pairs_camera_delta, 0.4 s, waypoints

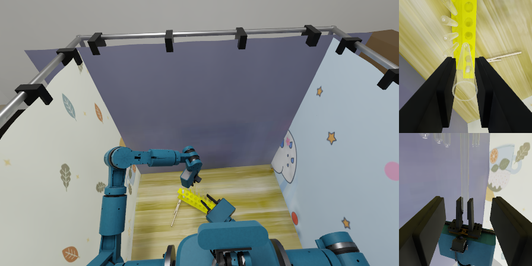R 35 372 1057, -71 -50 50, -71 53 -46, 40. L -40 285 1081, 3 68 74, -48 65 -58, 15. Camera 1258, -2 -68 -73

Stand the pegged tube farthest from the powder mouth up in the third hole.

R: position x=-2 y=-1 z=-2 rotation rx=+0.2 ry=-0.1 rz=+0.1 grip=-1 | L: position x=-18 y=+25 z=+32 rotation rx=-0.8 ry=+0.0 rz=-0.2 grip=-6
